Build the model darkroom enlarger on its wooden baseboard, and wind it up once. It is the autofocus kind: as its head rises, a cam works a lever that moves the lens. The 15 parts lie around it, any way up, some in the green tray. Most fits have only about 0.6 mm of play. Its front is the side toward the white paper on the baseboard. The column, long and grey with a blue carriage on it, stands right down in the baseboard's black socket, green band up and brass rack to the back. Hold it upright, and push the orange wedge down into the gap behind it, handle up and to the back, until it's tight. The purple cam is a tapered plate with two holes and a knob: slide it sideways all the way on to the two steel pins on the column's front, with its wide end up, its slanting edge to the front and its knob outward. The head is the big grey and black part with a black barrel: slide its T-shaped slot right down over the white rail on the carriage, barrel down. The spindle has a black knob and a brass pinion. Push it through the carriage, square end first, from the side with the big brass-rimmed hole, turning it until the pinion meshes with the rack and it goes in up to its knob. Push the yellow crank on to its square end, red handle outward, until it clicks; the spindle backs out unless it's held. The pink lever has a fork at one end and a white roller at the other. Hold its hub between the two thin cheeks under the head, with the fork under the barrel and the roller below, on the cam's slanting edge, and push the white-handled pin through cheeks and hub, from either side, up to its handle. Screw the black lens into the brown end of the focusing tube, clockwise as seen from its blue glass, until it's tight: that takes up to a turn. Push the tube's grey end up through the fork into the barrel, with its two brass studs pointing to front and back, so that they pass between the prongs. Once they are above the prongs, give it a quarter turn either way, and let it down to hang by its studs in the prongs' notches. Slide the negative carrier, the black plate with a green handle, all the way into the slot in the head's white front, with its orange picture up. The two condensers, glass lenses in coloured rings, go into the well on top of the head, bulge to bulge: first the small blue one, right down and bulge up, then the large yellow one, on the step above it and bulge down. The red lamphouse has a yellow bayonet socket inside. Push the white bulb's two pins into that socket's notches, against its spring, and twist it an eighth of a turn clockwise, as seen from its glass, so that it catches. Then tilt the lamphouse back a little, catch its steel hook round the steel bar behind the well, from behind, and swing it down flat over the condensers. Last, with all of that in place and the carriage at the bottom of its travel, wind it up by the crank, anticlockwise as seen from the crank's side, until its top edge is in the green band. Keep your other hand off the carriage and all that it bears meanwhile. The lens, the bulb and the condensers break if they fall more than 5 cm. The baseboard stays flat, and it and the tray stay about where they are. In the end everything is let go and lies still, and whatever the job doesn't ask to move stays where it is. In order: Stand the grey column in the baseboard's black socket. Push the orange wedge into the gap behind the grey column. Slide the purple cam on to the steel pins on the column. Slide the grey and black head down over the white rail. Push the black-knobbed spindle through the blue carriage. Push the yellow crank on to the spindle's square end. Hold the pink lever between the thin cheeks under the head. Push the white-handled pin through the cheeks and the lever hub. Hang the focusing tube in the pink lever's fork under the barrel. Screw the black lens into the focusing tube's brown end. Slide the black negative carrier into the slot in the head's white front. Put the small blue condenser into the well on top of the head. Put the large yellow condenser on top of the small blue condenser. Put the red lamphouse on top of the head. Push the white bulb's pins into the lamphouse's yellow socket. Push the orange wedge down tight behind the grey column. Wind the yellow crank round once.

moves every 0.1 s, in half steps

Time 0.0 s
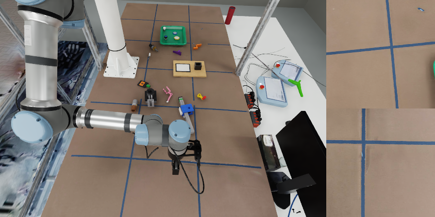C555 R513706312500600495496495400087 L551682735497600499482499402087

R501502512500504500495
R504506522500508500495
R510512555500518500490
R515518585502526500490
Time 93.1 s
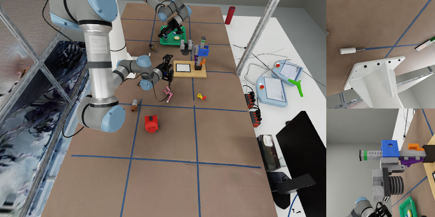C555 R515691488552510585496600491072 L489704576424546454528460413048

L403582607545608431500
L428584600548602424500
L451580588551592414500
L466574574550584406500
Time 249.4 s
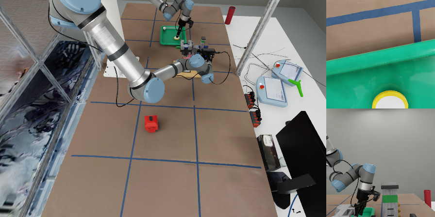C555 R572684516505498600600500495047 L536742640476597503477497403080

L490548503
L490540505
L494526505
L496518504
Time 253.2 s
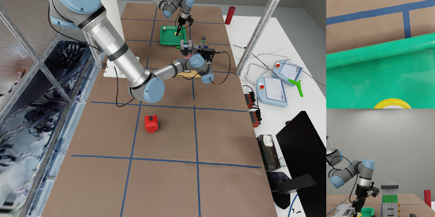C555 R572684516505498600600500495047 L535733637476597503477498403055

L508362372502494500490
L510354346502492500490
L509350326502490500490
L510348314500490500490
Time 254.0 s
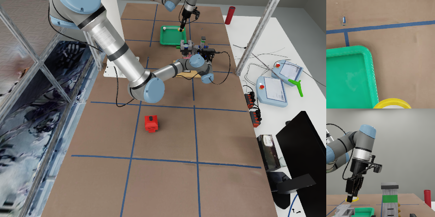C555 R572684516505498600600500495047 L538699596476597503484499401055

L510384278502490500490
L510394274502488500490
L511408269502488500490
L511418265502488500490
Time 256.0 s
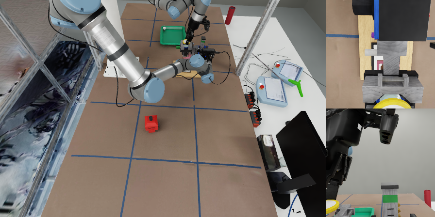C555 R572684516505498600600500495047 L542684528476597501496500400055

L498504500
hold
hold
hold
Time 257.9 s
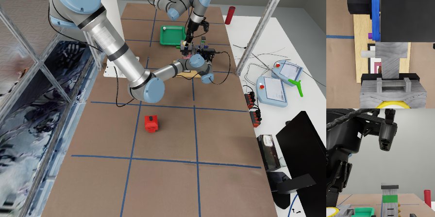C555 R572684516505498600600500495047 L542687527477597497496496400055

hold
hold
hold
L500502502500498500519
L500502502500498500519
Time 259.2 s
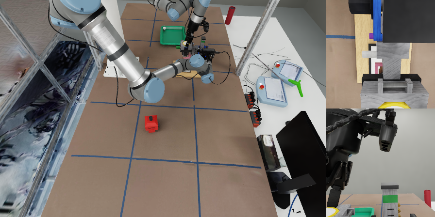C555 R572684516505498600600500495047 L542688528477597498496497400074

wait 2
L502492500
L504486500
L508466499
L512448501498502500500
L516432502
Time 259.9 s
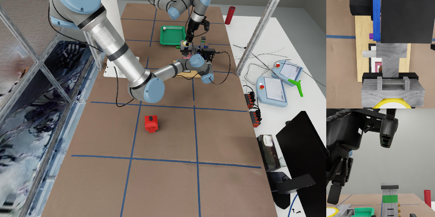C555 R572684516505498600600500495047 L543685527477597498496497400074

L518422502
L518430502
L516440502
L510458503
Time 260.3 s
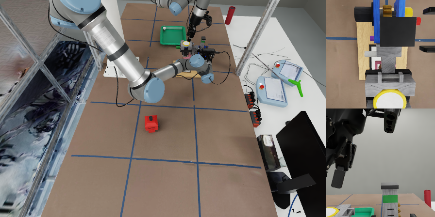C555 R572684516505498600600500495047 L545677528477597498495497400074

L508474501
L504484502
L502492502
L502494502
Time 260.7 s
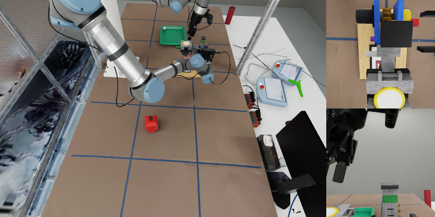C555 R572684516505498600600500495047 L545674528477597498495496400074

L502496500
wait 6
R495500494498502502500 L497504510
R493502487496506504500 L494508521
R480508466493514513500 L484518554500502498495
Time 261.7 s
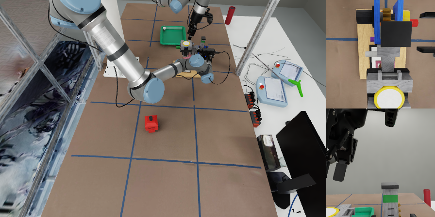C555 R572684515506499600600501494047 L545674528477597497495496400074

R468512447490522521500 L475530585500504496495
R447522415484534536500 L461542625501506494492
R427530387479546549500 L452552656501508492490
R408538355474558561500 L443560679501510492494
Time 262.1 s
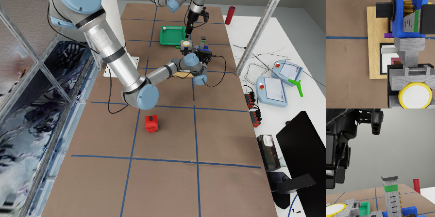C555 R567686506518506598597513481047 L542678541479598497493496400067

R393544332469566570500 L438564694501510492494
R382548318468570574500 L434568704501510492495
R375550308466572576500 L430570711501512492500
R368550303468572576500 L427572717501512492495
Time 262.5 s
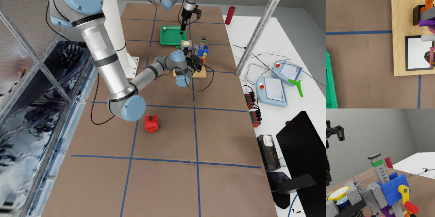C555 R554691485540528588580536452047 L535686565483598499489497401062

R366550301468572576500 L427572719499512490495
R362548302468572574500 L425572721499512490494
R360548304468572574500 L425572721499512490494
R358546304468570572500 L425572721501512490494
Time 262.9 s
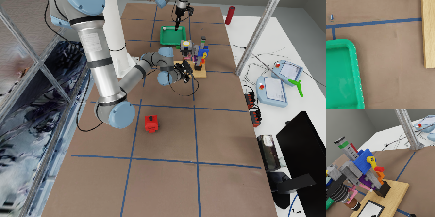C555 R540697465550550571553547430047 L527693588486599499484497401058

R356546306468570572500 L425572721501512490495
R354544307467568570500 L425570721501514490500
R351542309469568570500 L425570721501514490500
R349540311469568570500 L425570721501514490500
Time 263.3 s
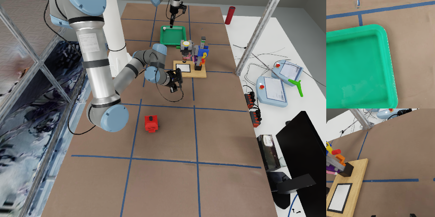C555 R521703438548575545511546412047 L518703618491600500478498402052

R345538314469568570500 L425570721501512492500
R343536316469568570500 L425570721499512492500
R341532316469566570500 L426568723499512492500
R340528320469566568500 L425568721499512490500
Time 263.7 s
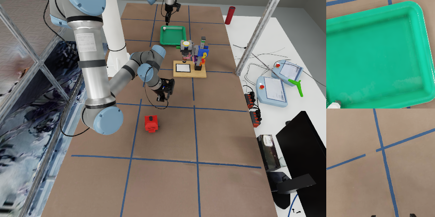C555 R503708416533592523474532409047 L510712644495600500473498404052

R340526324471566567500 L427568719501512490500
R354522341472560561500 L433562700501512492500
R368518359476554555500 L439556680501510492500
R396512393482542542500 L453542640501508494500
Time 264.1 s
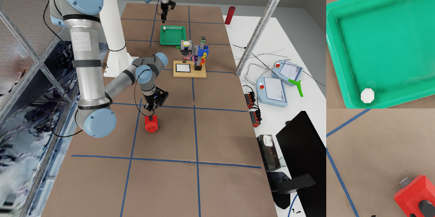C555 R485711397511599506446512416047 L502719668499600500469499405052

R421508420487532532500 L463532607502506496500
R448504449492520521500 L475522569
R469502469495512513500 L484514542
R484502484497506506500 L491508525
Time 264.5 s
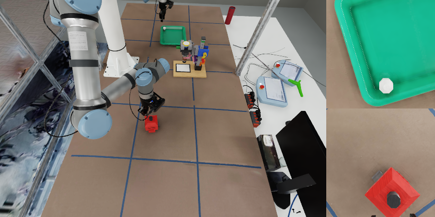C555 R478712389501600502437502422047 L499722677500600500467500406052

R491502491 L494506515
R495502494 L495504511
L497502506
L496502504
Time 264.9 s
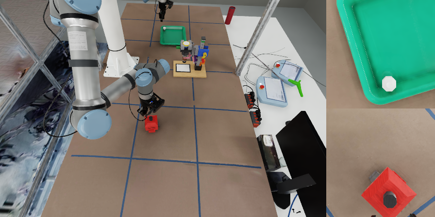C555 R477712388501600501437501423047 L498723679500600500467500406052

hold
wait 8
R508502497
R515506494
R521510490500500502500
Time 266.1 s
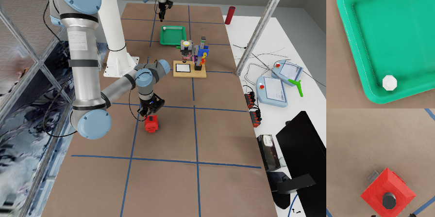C555 R477712388500600501436501423047 L498723679500600500467500406052

R527512487
R521514490
R515516492
R510522495
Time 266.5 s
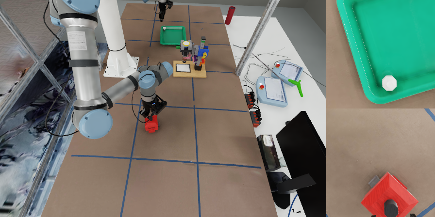C555 R480714387500600501436500423047 L498723679500600500467500406052

R506530497
R504538500
R502544500
R500546500
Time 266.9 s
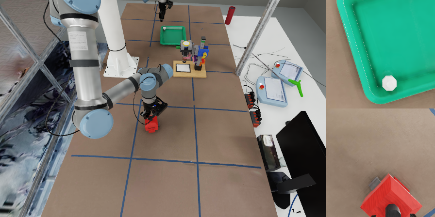C555 R481718387500600501437501423047 L498723679500600500467500406052

R498548500
R498540498
R498532498
R500522498
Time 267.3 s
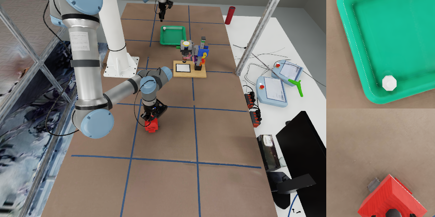C555 R481723387500600501437501423047 L498723679500600500467500406052

R500514498
R500508500
R500504500
hold
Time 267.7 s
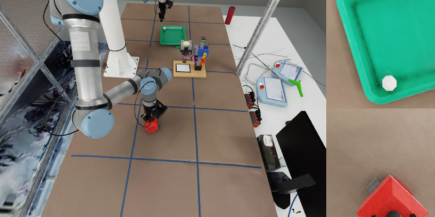C555 R481724386500600501436500423047 L498723679500600500467500406052

hold
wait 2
R500500500498500500460
R500500500498500500460
R500500500498500500460
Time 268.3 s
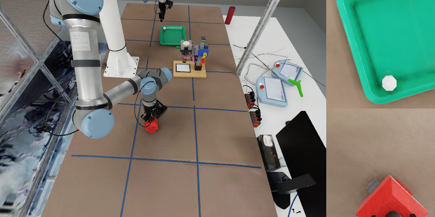C555 R481724386499600500436500423043 L498723679500600500467500406052

hold
R500498500500500500462
R500500500500500500476
R500500500500500500477
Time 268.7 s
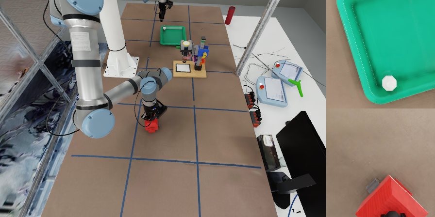C555 R481724386499600500436500423023 L498723679500600500467500406052

R500500500500500500477
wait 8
L506508497
L512516495
L523538489500498500500
L535558484500496500500
L536568484
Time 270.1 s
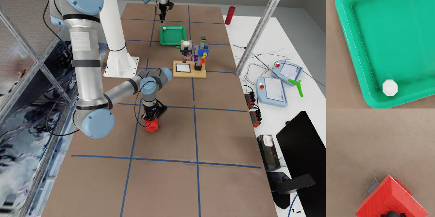C555 R481724386499600500436500423023 L500725678500600500467500406052

L535574484
L525570487
L515566492
L510562495
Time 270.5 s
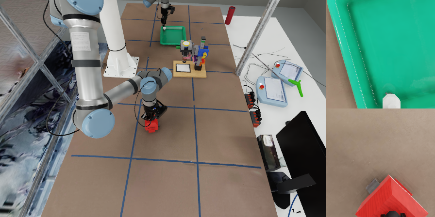C555 R481724386499600500436500423023 L503734677500600501468500405052

L504558496
L502548496
L502538496
L502526496
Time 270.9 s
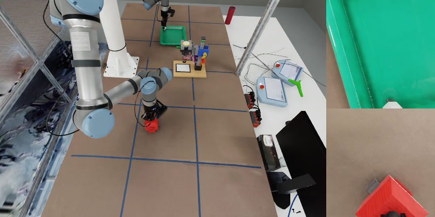C555 R481724386499600500436500423023 L504741677500600501469500405052

L502516498
L502508498
L502504498
hold
